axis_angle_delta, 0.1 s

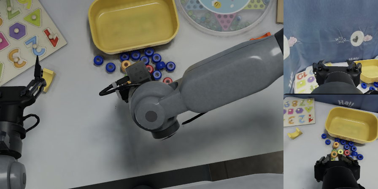R 354 -30 66, 39 13 -91, 31 -95 0, 27. L 419 218 213, 95 -13 -28, -14 -99 -1, 89. Camera 130 -20 1080, 18 -3 -98, -18 -98 0

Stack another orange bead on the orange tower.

right position: 2.9 -0.4 0.8; rotation: 0.03 -0.23 0.97 2.1; gripper: 0.7
